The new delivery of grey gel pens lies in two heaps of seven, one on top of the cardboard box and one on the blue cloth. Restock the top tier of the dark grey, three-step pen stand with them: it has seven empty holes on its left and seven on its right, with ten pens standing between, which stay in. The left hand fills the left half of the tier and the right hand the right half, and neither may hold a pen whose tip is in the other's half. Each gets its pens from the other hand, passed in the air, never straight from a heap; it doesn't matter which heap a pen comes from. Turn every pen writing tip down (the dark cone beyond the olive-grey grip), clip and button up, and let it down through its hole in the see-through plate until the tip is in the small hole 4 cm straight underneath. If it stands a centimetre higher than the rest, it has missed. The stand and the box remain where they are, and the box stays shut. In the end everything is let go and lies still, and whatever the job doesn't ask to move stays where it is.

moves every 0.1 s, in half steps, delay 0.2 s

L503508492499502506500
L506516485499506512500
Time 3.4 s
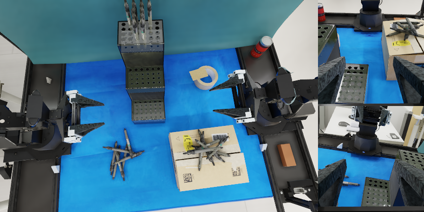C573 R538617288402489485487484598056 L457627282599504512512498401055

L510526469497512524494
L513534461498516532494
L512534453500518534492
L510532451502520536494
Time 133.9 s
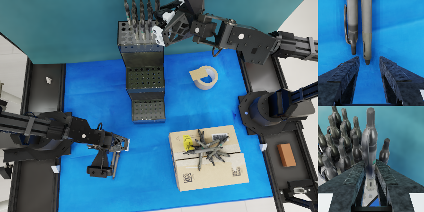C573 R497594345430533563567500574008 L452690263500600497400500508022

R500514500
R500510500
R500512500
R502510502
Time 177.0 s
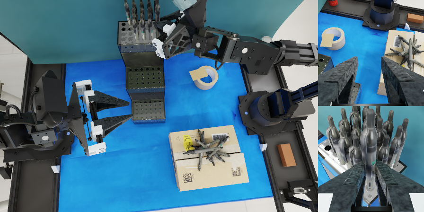C573 R497595336431534563567500574008 L483595276590533528532494406026

R500516500
R500514502
R500516500
R500516500
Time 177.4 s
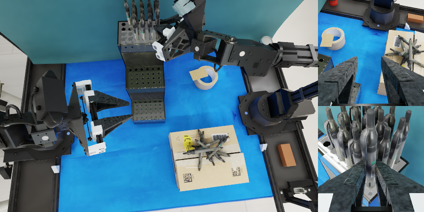C573 R497597336430534563567500574008 L483595276590533528532494406026

R500516500
R500520500
R500514500
R500514500
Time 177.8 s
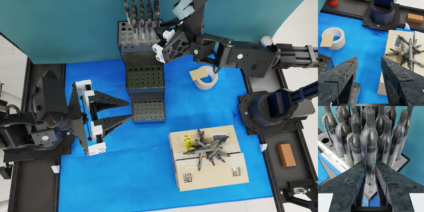C573 R497599336430534563567500574008 L483595276590533528532494406026

R500516500
R502516502
R502514502502500500493
R502518500
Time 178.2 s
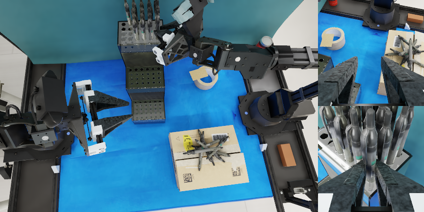C573 R497602336430534563567500574008 L483595276590533528532494406026

R500514500
R500510500
R500506502
hold
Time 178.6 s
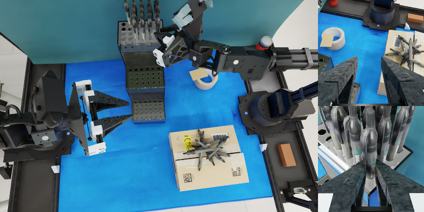C573 R497604336430534563567500574008 L483595276590533528532494406026

R500504500
hold
R500504500
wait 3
R500502500500500500514
R498504500500500500511
R500500498500500502507
R500500498
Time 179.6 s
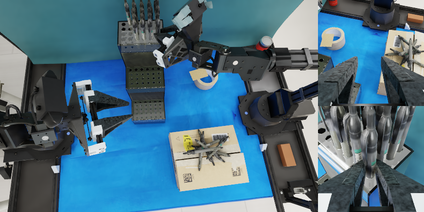C573 R497604336430534563567500574013 L483595276590533528532494406026

hold
hold
R509498493
R518494484
R533492462498496498500
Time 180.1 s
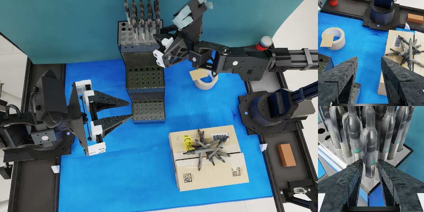C573 R497605336430533564567500574017 L483595276590533528532494406026

R545488441498494496500
R545488427495486489500
R540492420494480483500
R532496431492482483500
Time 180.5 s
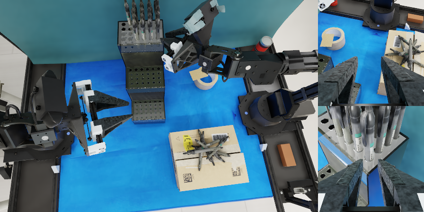C573 R503603330430535562566500575017 L483595276590533529532494406026

R532500429492480481500
R531502423492476481500
R528498433492478485500
R530496431492476485500
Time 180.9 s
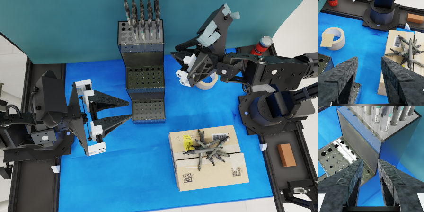C573 R510602318428545552557496582017 L483595276590533529532494406026

R535498428492472481500
R525498439494476485500
R528494437493474487500
R532490431493470487500
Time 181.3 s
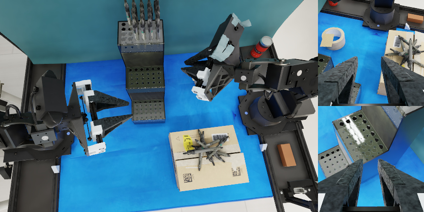C573 R516603308426554541545493589017 L483595276590533529532494406026

R525490441493474489500
R529490439493472491500
R536492434493468487500
R527492445495474491500
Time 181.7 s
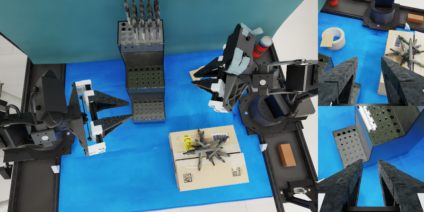C573 R522603297426562527528493596017 L483595276590533529532494406026

R531492443495472491505
R538492436495466489505
R528490447495474491500
R532490447495472491500
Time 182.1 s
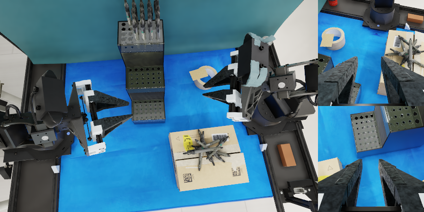C573 R528602290426566515514493599019 L483595276590533529532494406026

R541490440495466489500
R530488451495472493500
R534488448495470493500
R543488445497464494500
